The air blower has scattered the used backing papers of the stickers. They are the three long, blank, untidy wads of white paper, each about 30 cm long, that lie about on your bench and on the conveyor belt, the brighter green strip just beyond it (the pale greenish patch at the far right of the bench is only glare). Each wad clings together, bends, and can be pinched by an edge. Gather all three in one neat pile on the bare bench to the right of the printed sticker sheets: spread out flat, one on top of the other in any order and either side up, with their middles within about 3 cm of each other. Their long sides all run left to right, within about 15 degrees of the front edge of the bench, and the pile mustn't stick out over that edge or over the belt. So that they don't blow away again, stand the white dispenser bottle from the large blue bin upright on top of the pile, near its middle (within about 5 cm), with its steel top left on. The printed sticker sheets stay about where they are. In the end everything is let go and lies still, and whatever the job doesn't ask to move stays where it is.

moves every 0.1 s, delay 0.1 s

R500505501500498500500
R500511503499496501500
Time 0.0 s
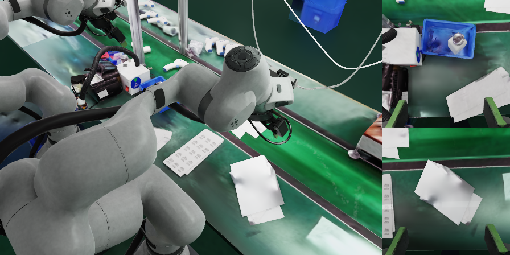C544 R555662416533588534570502429086e440618319 L429665541533589531569499427085e334618426

R500524506498490501494
R501534510498485502494
R502550516497478503489
R502562520495473504494
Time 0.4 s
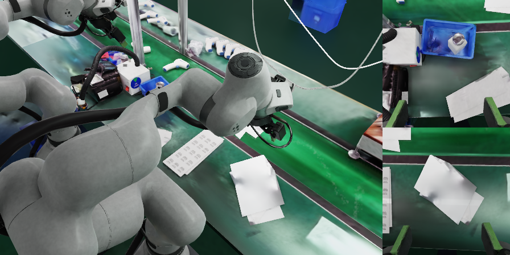C544 R554668417529589535576501435079e443617319 L429665541533589531569499427085e334618426

R503573523494469503488
R504579524492466503493
R505582524491465502487
R506583524490465501493
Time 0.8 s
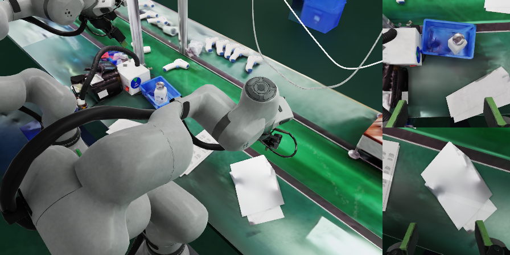C544 R553689422514592537592502460066e457609319 L429665541533589531569499427085e334618426

R508582523490466500488
R509580521490467499494
R511570518491471498491
R513560516492475498500
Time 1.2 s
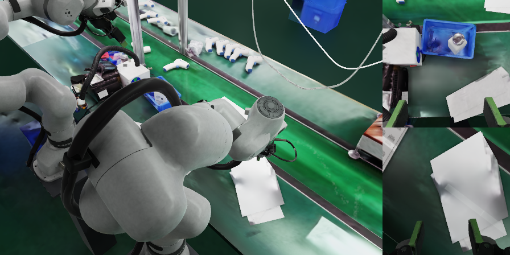C544 R551712428501594533600502492052e479598330 L429665541533589531569499427085e334618426

R514543514494481498495
R514530512495486498500
R513516509497491498500
R511507507499495498500
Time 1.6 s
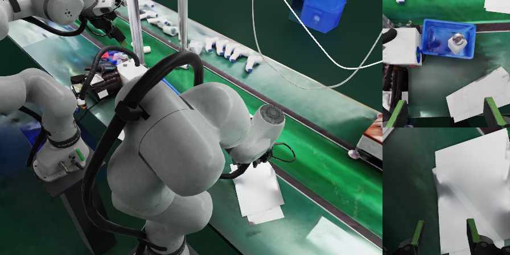C544 R552726431496596526599501511048e492594344 L429665541533589531569499427085e334618426

R509501505
R508498504
R507498504
R506498504
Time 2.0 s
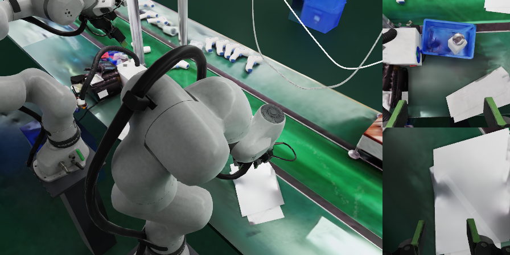C544 R553727432496597525599500514048e493593348 L429665541533589531569499427085e334618426

R505498504
R503499503
R502500502
hold
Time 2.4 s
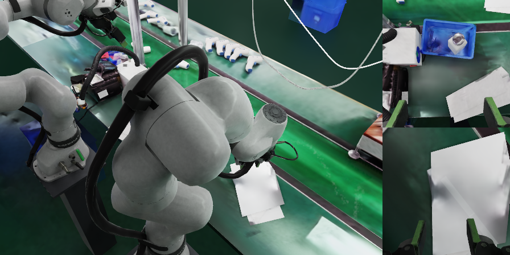C544 R554727433496596526599500514048e494593348 L429665541533589531569499427085e334618426

hold
hold
hold
hold
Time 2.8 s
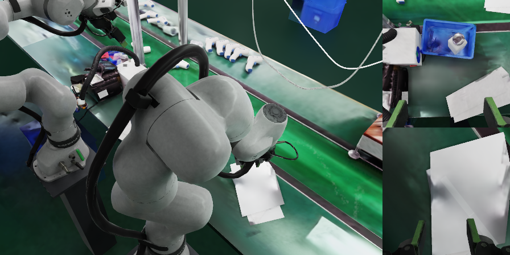C544 R555727433497597526599500514048e494593350 L429665541533589531569499427085e334618426

hold
R498505499499500500500
R496509498497500500500
R492522496493500499500
R488533494489500498500
R485544492485500498500
R482550491483501497500
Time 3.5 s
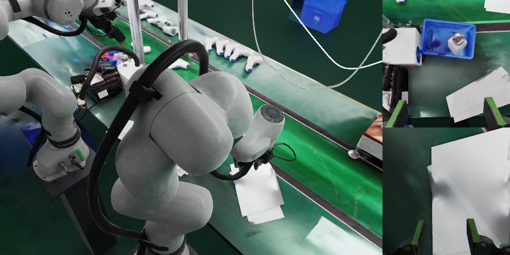C544 R553732432497598521599500516048e495593355 L429665541533589531569499427085e334618426

R484547492484501497500
R487545493486501497500
R490540493488502498500
R492534495491502498500
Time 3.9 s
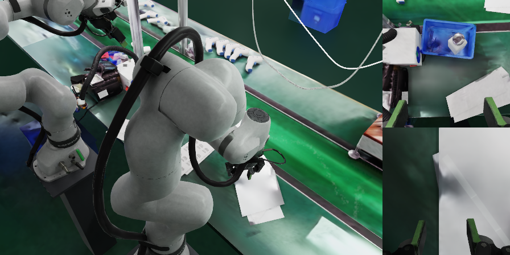C544 R549744430499600507599500517048e497593371 L429665541533589531569499427085e334618426

R495525497493502498500
R497520500496502499500
R498517501497502500500
R498515502
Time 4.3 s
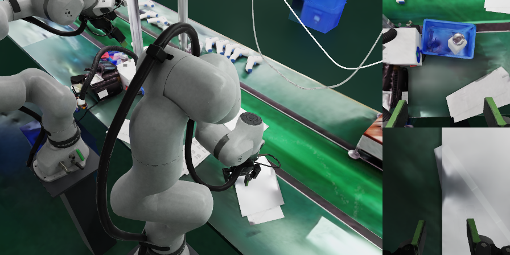C544 R547752428500600501599500516048e498595382 L429665541533589531569499427085e334618426

R499514501
R499513500
R500512499
R501512498
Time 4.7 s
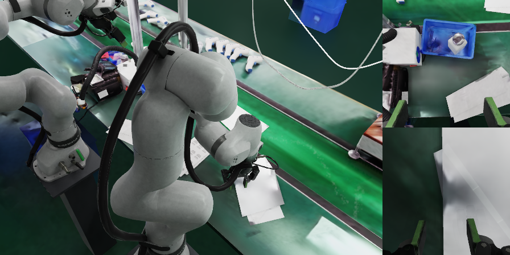C544 R547755429500600500599500515048e498597388 L429665541533589531569499427085e334618426

R501511498
R501508498
R500505499
R500503499500500500460
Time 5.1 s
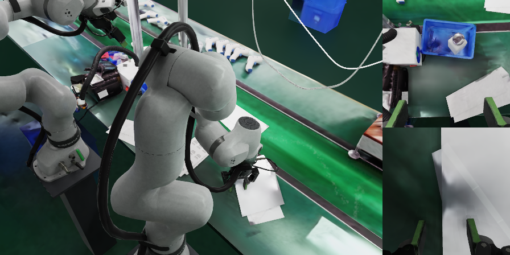C544 R547758429501600499599500515048e498598391 L429665541533589531569499427085e334618426

R499502499501501500460
R499501499501501500460
R499501499501501501464
R499501498500500501473
